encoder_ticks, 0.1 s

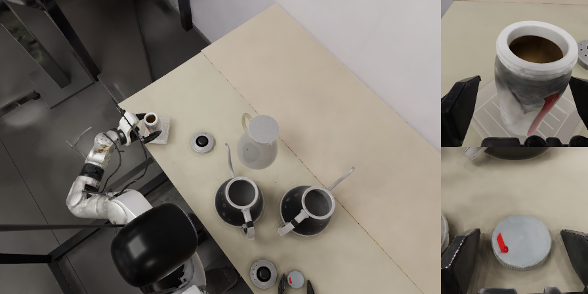R joints -3 -62 22 33 56 -29 53, 250 -267 9, 67 61 -42, 67 -74 -1, 71. L joints 35 38 45 2 -45 8 -41, 170 396 70, 93 3 -38, 3 -100 1, 75. Camera 102 -88 996, 21 29 -94, 81 -59 0
2019,1345,2303,2422,2688,1719,2647,71,2441,2485,2561,2071,1536,2138,1576,75

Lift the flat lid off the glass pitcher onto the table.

2017,1349,2304,2426,2688,1717,2646,72,2440,2486,2562,2075,1536,2137,1575,76
